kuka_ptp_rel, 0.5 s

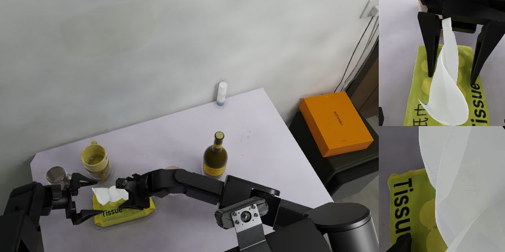R joints -33 -3 55 -72 -26 23 43, 400 214 83, 20 76 -62, 97 -24 1, 52. L joints 62 -51 -87 60 6 -65 54, 416 289 123, -6 -89 -44, -100 6 1, 99. Camera -65 179 1188, 50 -21 -84, -35 -94 2

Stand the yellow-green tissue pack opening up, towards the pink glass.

R: PTP_REL {A1 -1.30, A2 0.78, A3 1.67, A4 -1.67, A5 -2.40, A6 -1.89, A7 1.08}
R: GRIP(52.3)
L: PTP_REL {A1 3.52, A2 -1.90, A3 -1.01, A4 -0.32, A5 -3.77, A6 -2.71, A7 5.16}
L: GRIP(99.6)
